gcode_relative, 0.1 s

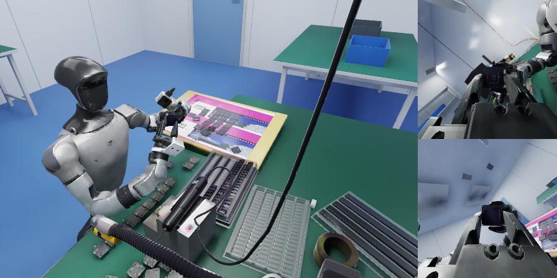R 186 138 298, -19 78 60, 49 60 -63, 37. L 179 149 301, 31 -92 25, -53 -38 -76, 38. Camera 641 -440 729, -39 72 -57, 88 47 0

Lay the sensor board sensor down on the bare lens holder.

T1 G91 G1 X0.3 Y-0.1 Z0.1 A0.0 B0.0 C0.0 S27.8
T2 G91 G1 X0.3 Y0.4 Z0.6 A-0.2 B0.0 C0.0 S49.4
